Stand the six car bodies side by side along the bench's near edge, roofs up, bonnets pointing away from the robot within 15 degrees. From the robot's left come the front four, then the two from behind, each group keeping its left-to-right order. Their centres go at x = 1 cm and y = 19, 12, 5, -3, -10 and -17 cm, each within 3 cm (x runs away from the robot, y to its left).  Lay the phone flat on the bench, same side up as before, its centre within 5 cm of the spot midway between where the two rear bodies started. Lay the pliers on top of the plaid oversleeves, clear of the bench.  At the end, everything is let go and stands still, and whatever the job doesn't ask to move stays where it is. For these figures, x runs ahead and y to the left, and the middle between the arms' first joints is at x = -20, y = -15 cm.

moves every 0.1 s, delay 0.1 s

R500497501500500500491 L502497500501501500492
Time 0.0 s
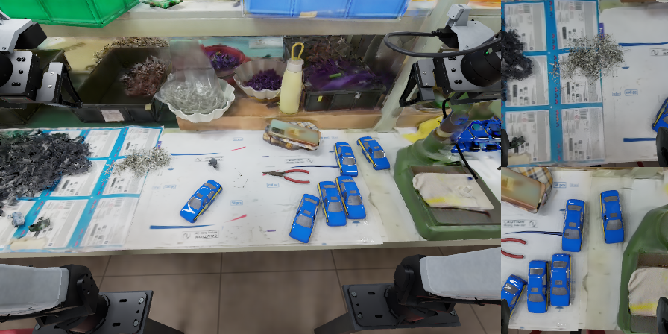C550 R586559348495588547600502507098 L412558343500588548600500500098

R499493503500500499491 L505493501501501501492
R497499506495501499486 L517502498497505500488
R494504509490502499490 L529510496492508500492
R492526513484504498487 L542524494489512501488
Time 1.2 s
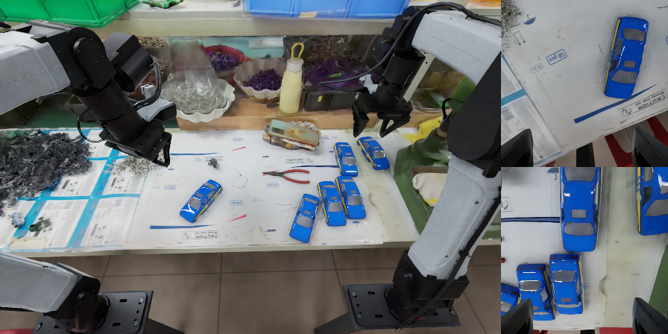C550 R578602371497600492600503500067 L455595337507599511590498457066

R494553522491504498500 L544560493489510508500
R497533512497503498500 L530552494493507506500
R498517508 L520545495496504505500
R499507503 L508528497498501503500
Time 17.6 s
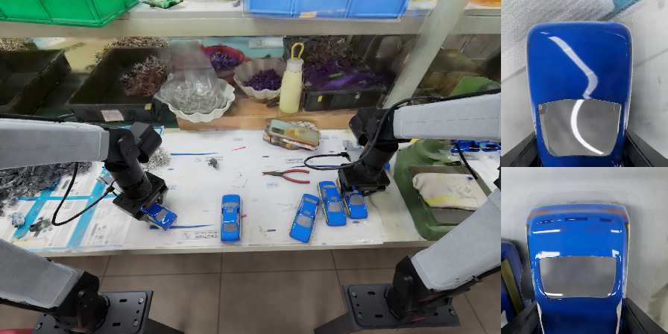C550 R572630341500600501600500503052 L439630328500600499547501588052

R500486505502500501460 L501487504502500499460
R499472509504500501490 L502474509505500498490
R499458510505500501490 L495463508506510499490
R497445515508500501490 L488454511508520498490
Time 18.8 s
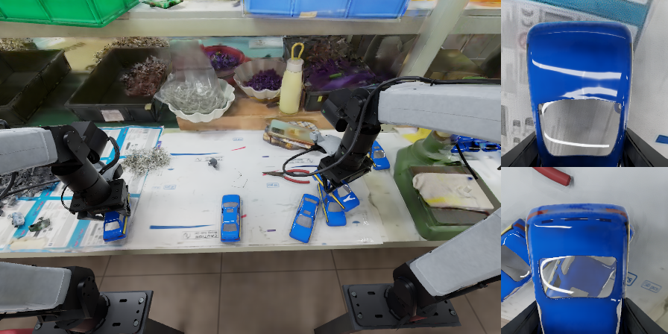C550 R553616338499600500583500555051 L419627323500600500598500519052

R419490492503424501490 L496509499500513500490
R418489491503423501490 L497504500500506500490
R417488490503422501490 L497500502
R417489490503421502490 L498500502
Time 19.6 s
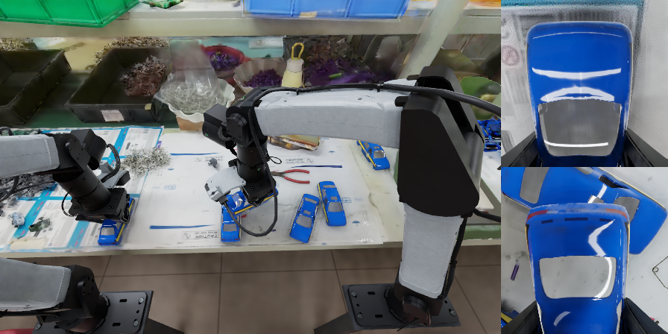C550 R500615330499600500443500582051 L418630322500600499600500502052

R427492488503427503490 L499499502
R434494489503433503490 L500499502
R452504490502449503490 L500499502
R464514493502461503490 L500499502
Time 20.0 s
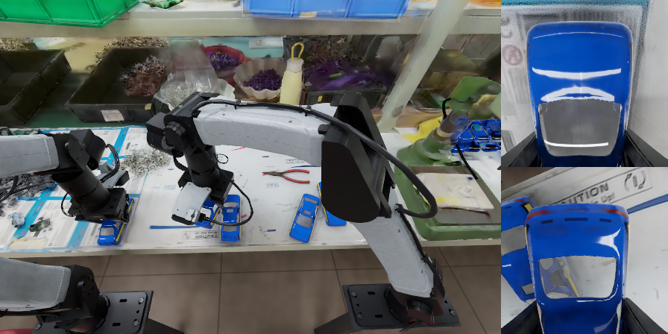C550 R478616327499600500403499525051 L418630322500600499600500502052

R482525493501476501490 L500499502
R490530494500486500490 L500499502
R497525492499492499490 L500499502
R500522491499495498490 L500499501
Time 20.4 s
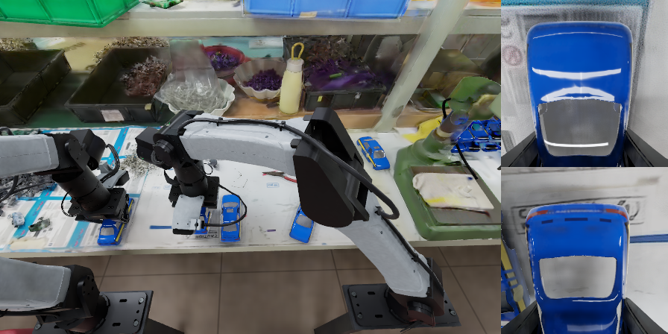C550 R472625327497600501400497501051 L418630322500600499600500502052

R499512491499497499490 L500499501
R498504491 L500499502
R497501492 L500499501
R497500492
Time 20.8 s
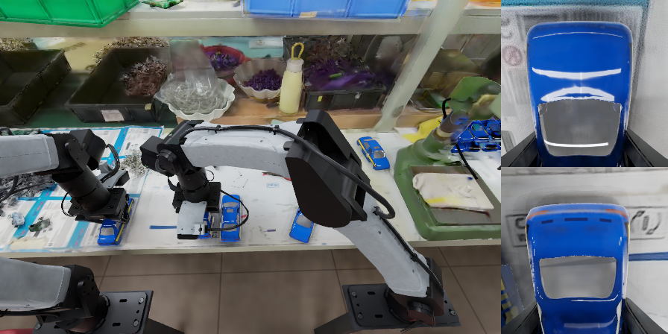C550 R472629326499600500400499499051 L418630322500600499600500502052

R497500492
R497500492
R498500493
R499500496
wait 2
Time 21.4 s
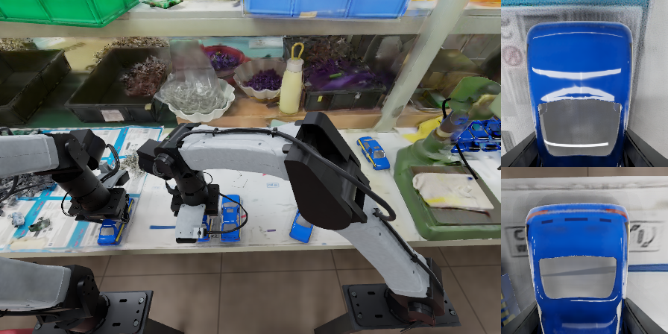C550 R472629325499600500400499498051 L418630322500600499600500502052

hold
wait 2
R500500500500500500515
R500499500500500500515
R497484501501500502513 L500499501500500500515
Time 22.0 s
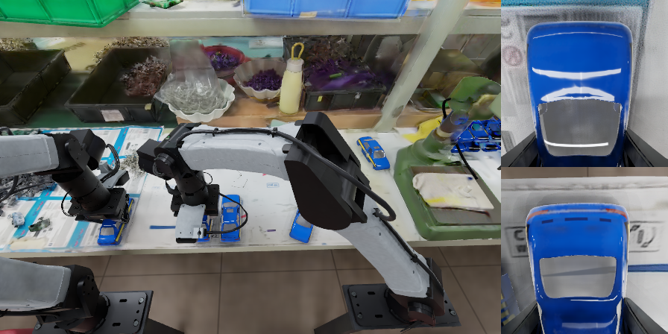C550 R472629325499600500400499498064 L418630322500600499600500502052

R494468503502500504500 L500499501500500500515
R494451504502501505500 L499486505502500501513
R493439505503501507500 L499475507504500501500
R503442508503507506500 L499461506504500501500
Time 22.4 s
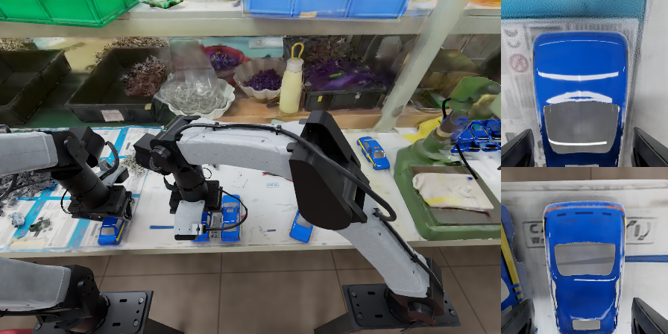C550 R473623324501600499400501498065 L417628324500600501600500502065

R513447510503512505500 L500454502503500501500
R528459517504522505500 L506456499502504501500
R539468526506531505500 L512460499501508501500
R557477533506543503500 L528478497498521501500
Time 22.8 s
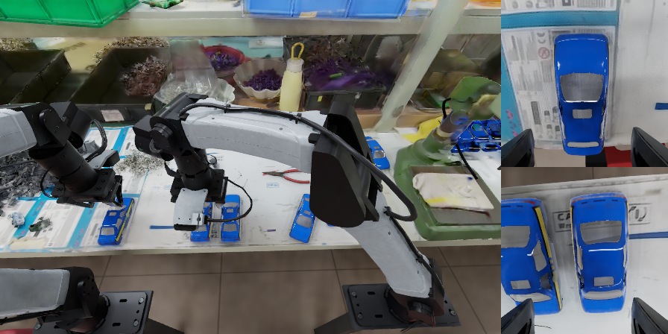C550 R480613326500600500401500511065 L419612325500600504600500500065

R567485537506550501500 L541494497496532501500
R575487539506556499500 L558502494494547502500
R578487540507559499500 L568503492493556504500
R579487541508560498500 L576503492493564506506
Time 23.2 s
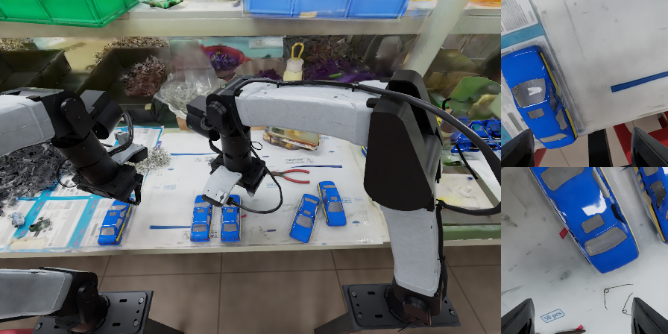C550 R500612336503600501415502553065 L434609325500600502593501464065

R579487540508561498500 L578503492494567507506
R579488540507561497500 L577503493496569509506
R579489539507560496500 L576504493497570510500
R579490540506560495500 L575504493499571510500
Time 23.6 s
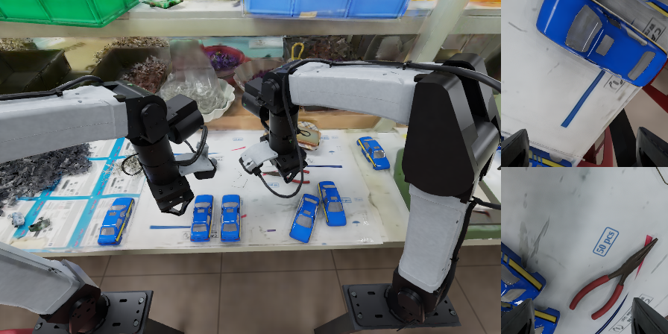C550 R529612351508600501469502595065 L467609323495600500537502407073

R579491540505559495500 L575504494500572511500
R580491539504559494500 L574503495502573511500
R578492542504559494500 L574503497504574511500
R578498541502559494500 L574504497506575511505
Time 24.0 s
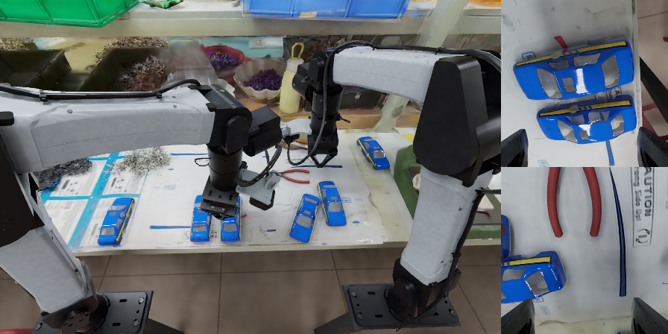C550 R552611361512599495522502597065 L492609322492599507473504404073

R579502540501559494500 L574505497507576511505
R577506539501557494500 L571506497508575511500
R575509538501556494500 L568506497508573511500
R566508533502550495500 L556510498508564511500
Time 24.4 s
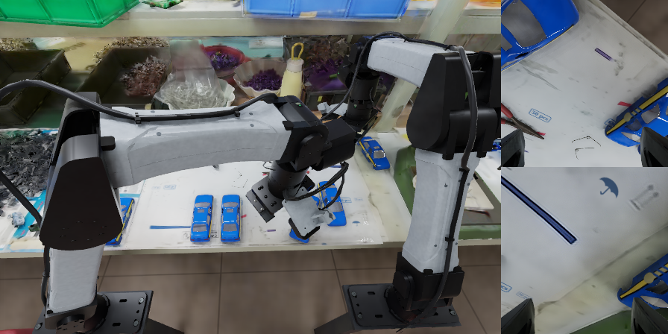C550 R578613373511598483574503567065 L520608321499598520415510449077

R558507529503545496500 L547514498507556510500
R543501523506535497500 L527523497505541511500
R531497519509527497500 L514531496503530511500
R517496510507518498500 L505530496502519509500
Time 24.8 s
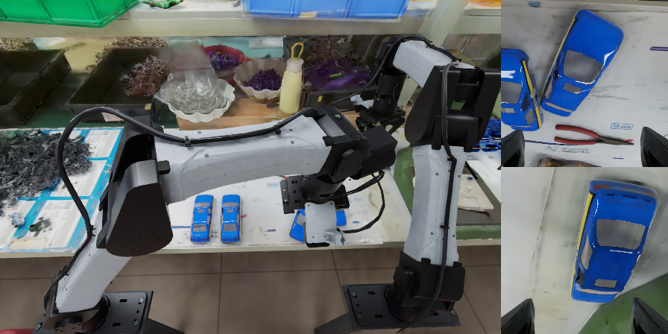C550 R597617381507598480595500531065 L535610321506597525400507497077

R510498506505512498500 L500527496501511507500
R505498504503508499500 L495523495500507507500
R504498501502505499500 L493522494499504508500
R503498501501504499500 L493519494499503507500
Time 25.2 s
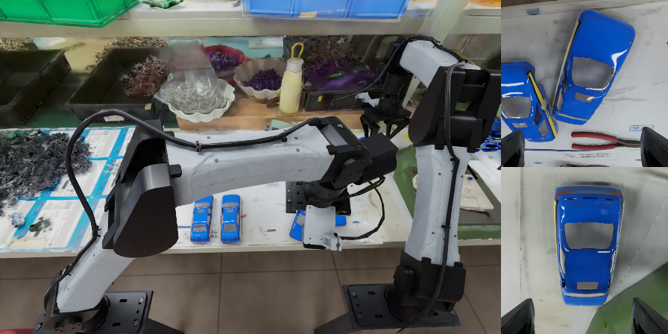C550 R599617383506598482598498521065 L537612322508596526400506508077

R503498500501504499500 L494518494500503507500
R504497501501503499500 L494519494499503507500
R504497501501503499500 L494519494499503507500
R503497501501503499500 L494517495499502506500
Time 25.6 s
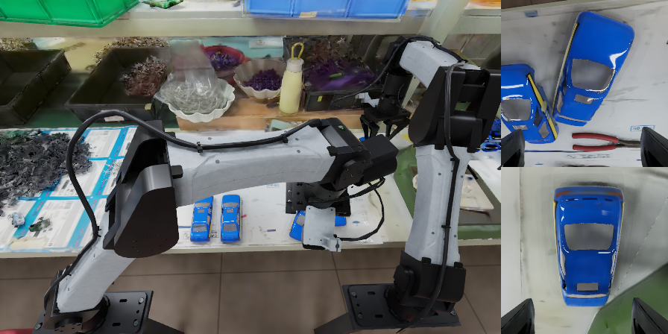C550 R599618383505598482598498520065 L537613321507596526401505509077

R504497502 L494513497500501505500
R503497502 L496506499
R503497502 L498501500
R502497502
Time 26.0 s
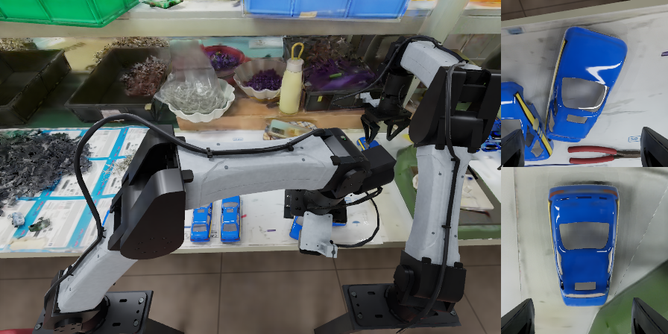C550 R600618383505598482598498517065 L536617320503597526401500511077

R501498502
R500498501
hold
hold
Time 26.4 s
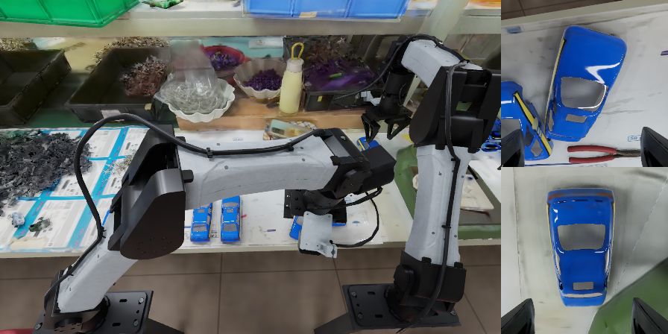C550 R600617383505598483599497517065 L536617321503596526401500511077

hold
R500503499498500501500 L500504499
R501507498496500501500 L500507498
R501517498494500501500 L499515497
R501529496492500502500 L502519498
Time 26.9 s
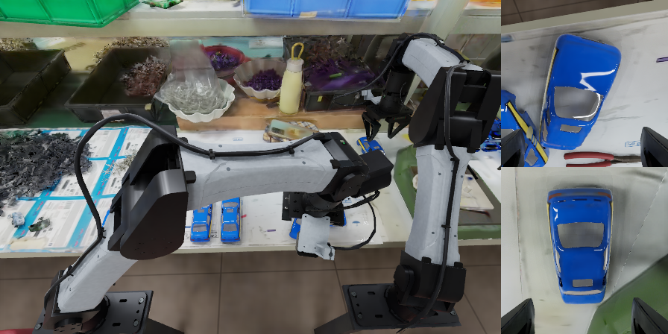C550 R600617384505598483599497517065 L535620320501597526401499511077

R500534496492499502500 L501521499
R500534497494499501500 L502521500
R500527498497499501500 L501517501
R500524494496499501500 L501514500
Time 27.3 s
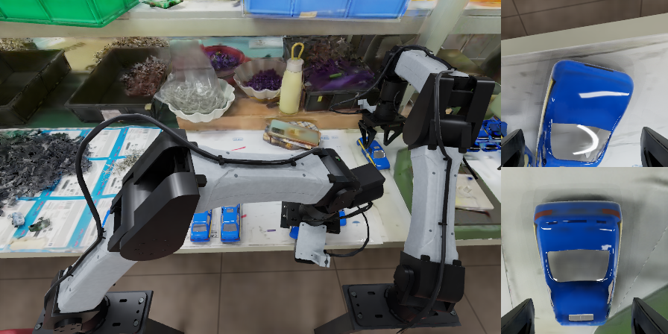C550 R600624384505598479599499517065 L535627319502597526401499511077

R499519491495499501500 L501509501
R499514492495499501500 L502504501
R499512493496499501500 L502502501
R499512493496499501500 L503501501
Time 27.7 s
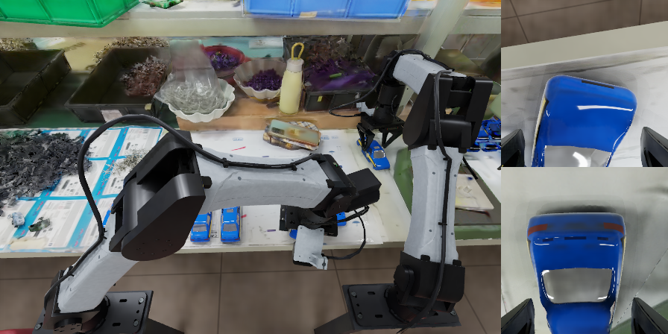C550 R600627384505598478599499517065 L535630319502597526401499511077

R499512493496499501500 L502501501
R499512493496499501500 L503501501
R499509494497499501500 L502501501
R499507496
R500504498
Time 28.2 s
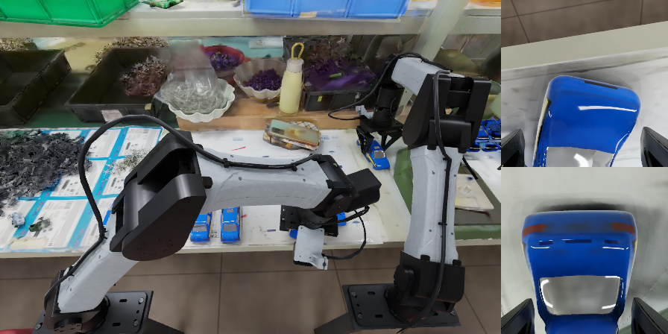C550 R600629383504597476599500517065 L535630319502597526401499511077

hold
hold
hold
hold
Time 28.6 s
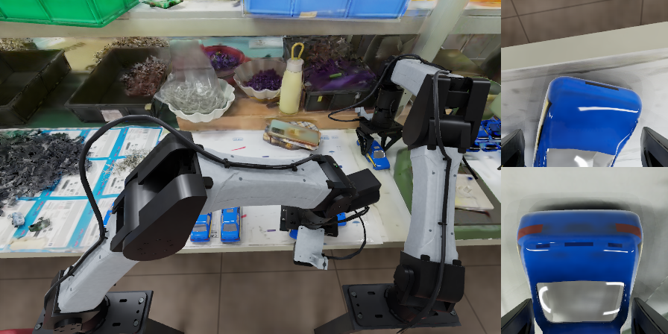C550 R600630382504597475599500517065 L535630319502597526401499511077

hold
L501499500500500499460
L500499500500500499460
L499499500499500500460
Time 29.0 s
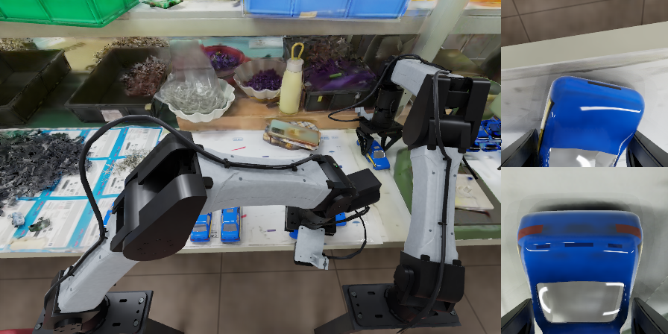C550 R600630382504597475598500517065 L536630319503597526401500511057

L498499500499500500460
L499499500499500500460
L499500499499500500460
R500500500500500500460 L502483501500500498490
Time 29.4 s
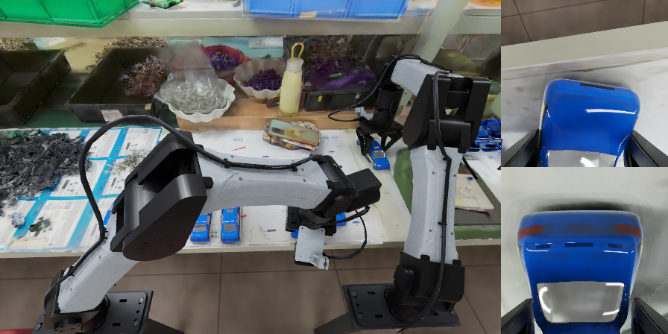C550 R600630382504597475598500517065 L536630319503596526401500511056

R500500500500500500460 L505466502501500496490
R500500500500500500460 L505452502501498495490
R500500500500500500460 L506439504502496492490
R500488502501500500460 L496445505502487492490
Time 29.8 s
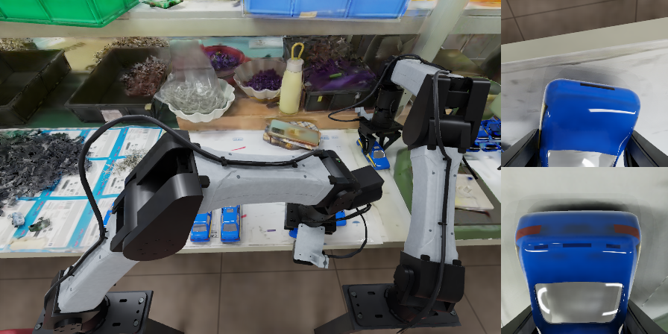C550 R600630382504597475598500517051 L534626319499597525401497510056

R501477504502500500490 L484452505501478493490
R497461503505497499490 L470461508502463493490
R494448502509495498490 L460468511503450492490
R481449492506482499490 L445476515503436493490
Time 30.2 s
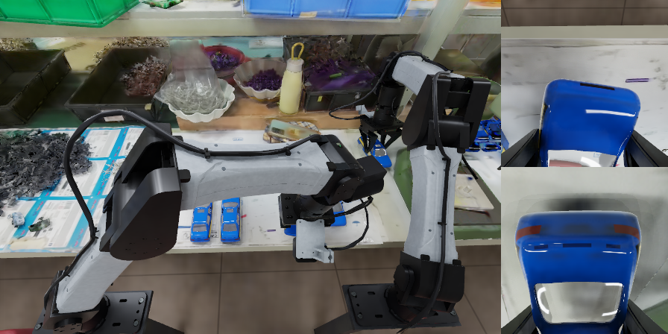C550 R600627381504596474598501518051 L527619318493597523401496489056

R469447484504471499490 L435481516504427494490
R448459474504453499490 L432483515504421494490
R435473467504440499490 L432483512505419494490
R429479460503431499490 L434484510504418494490
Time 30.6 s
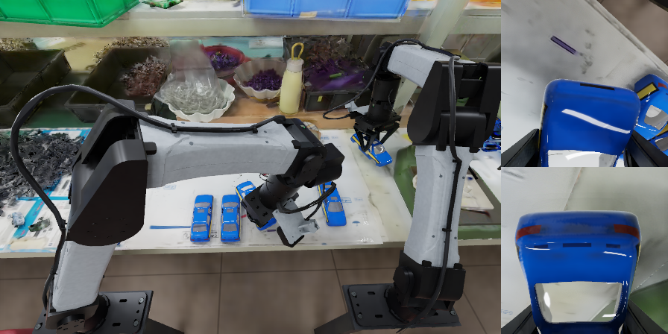C550 R589619375510597477588501547051 L505618322477596515432495427055

R429480458503427498490 L435485507504418494490
R431481458503425498490 L435487506503418494490
R431482458503424498490 L436488504503419495490
R431483458503424498490 L437488504503419495490
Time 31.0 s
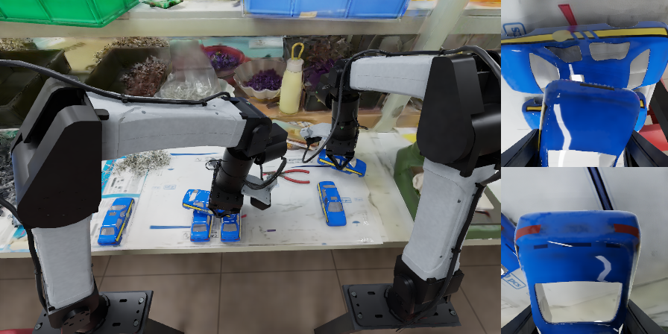C550 R563618359522597491532501595051 L481617326472596496508498400055

R430484458504424499490 L438489504503420496490
R429484458504425499490 L440490505503421496490
R429485458504425499490 L441492506504422496490
R430487459504427499490 L446494506504426496490
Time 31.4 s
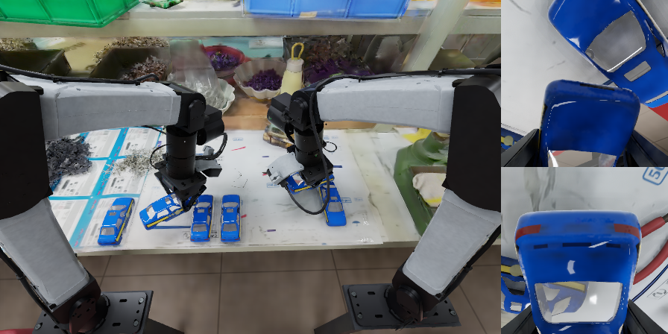C550 R538617344520597511453499588052 L457616327482596477579500439055

R431489459504428499490 L449497507504430497490
R441502464503436498490 L461509505502443498490
R450515469502444497490 L469521504500453498490
R468524478501460497490 L482527501500468498490
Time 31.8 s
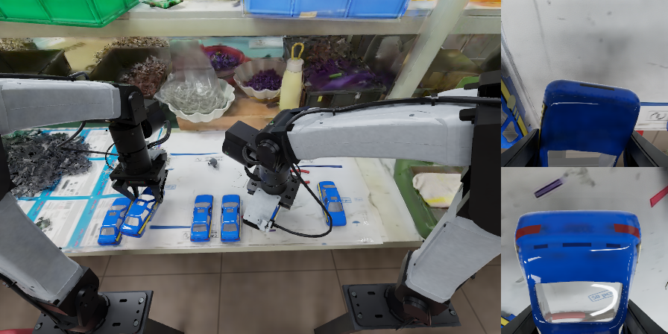C550 R515618331505597524406497534052 L439619329500596473600501505055

R481530484500472496490 L490528500500479498490
R493526490499484496490 L497524499499489498490
R496518493499491498490 L499519498498493498490
R497507495500495500490 L500510499499496499490
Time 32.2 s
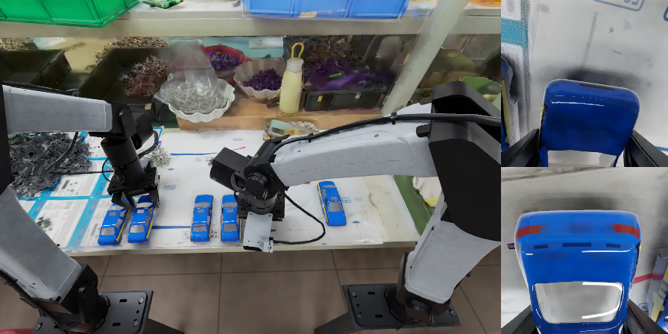C550 R509629327502597525400500507052 L435629329506597475596501526055

R497501496500497501490 L500504500500497499490
R497498496
R497499495
R497498496
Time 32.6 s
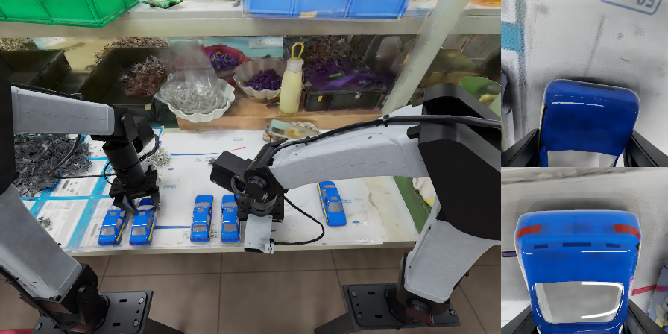C550 R509630327501597525400500506052 L435630329506596474596501528055

R498498496
R498499496
R498499496
R499499496
R500499497
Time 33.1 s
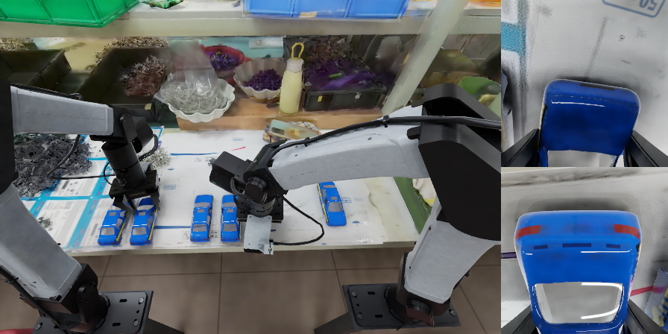C550 R508630326501597526400500504052 L435630329507596474596500529055

R500499498
hold
hold
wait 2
R500498499500500500515 L501499500500500499515
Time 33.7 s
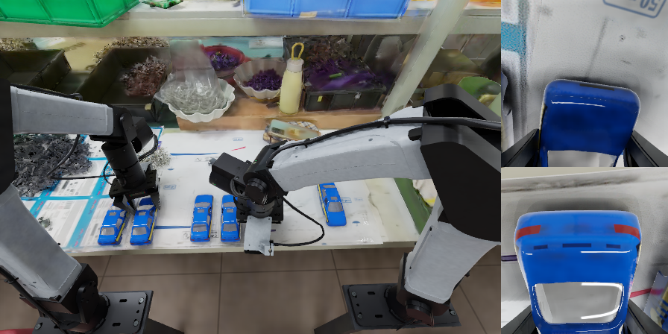C550 R508630326501597526400500504052 L435630329508596474596500529055

R499498500500500500515 L501499500500500500515
R495483502501500503513 L501486505502500499513
R492466507504501505500 L501473509505500500500
R492449509505503505500 L500449510506501500500
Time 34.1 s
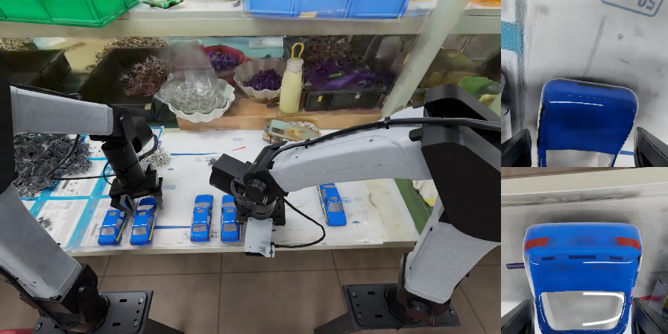C550 R509629324501597523400500503065 L435630329508596474596500529069

R490437512506505506500 L500429512507501500500
R497441514505517506500 L490420512512501501500
R505450515505528506500 L479421510515500502500
R516472517504547504500 L455436504521501506500
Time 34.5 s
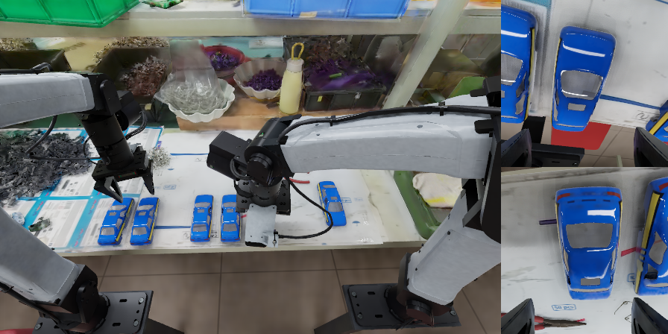C550 R510614323502597523400500509065 L434610329509597476595499531069

R524487520504561503500 L437451501525503509500
R531494523505574502500 L423469498527505513505
R534496524505580502500 L419484497527507515505
R534498523506583501500 L420494494524509516500
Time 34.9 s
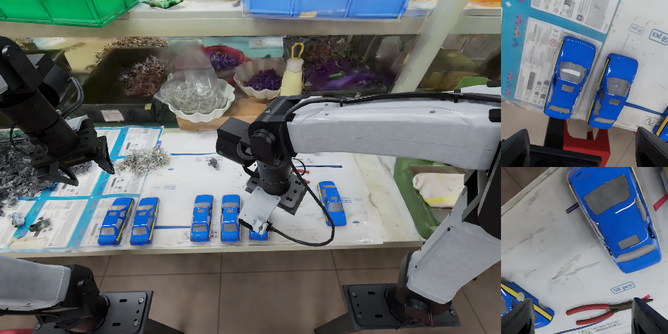C550 R522610326517598514427503568065 L411594331503599511592493538073

R534498522506585501500 L424497491521510516500
R533498520506585501500 L446500492514511512500
R533499520505585501500 L468502494508512507500
R534498517505584501500 L489502498503512503500
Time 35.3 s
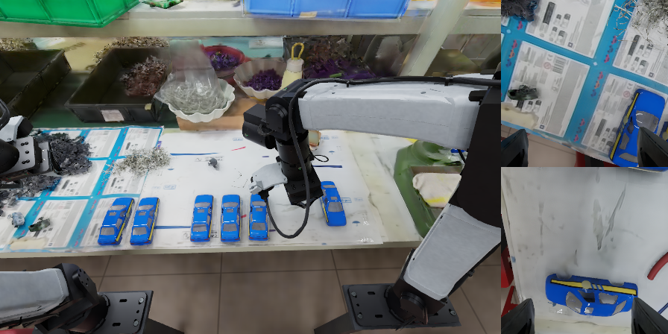C550 R534610329524597499492503600065 L390595328490595529593498538073

R535498514504584500500 L498499500502509502500
R535498512503583500500 L502498501501507502500
R535498511502582500500 L501498501501505502500
R532500508501574499500 L501498501501504502500
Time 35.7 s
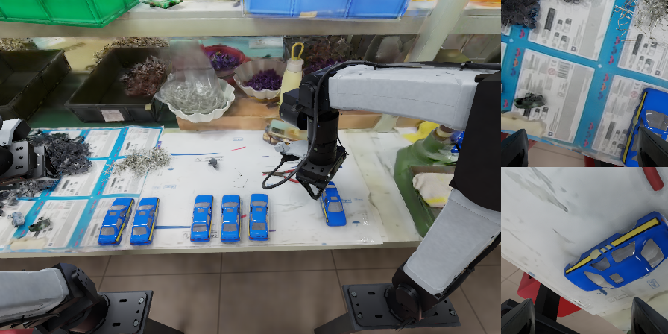C550 R547610334515597482569502572065 L388596328491595531595499532073

R527502507501566499500 L501498501501503501500
R519508506501549498500 L501497500
R513514506501535498500 L500497500
R507514505500521498500 L500498500
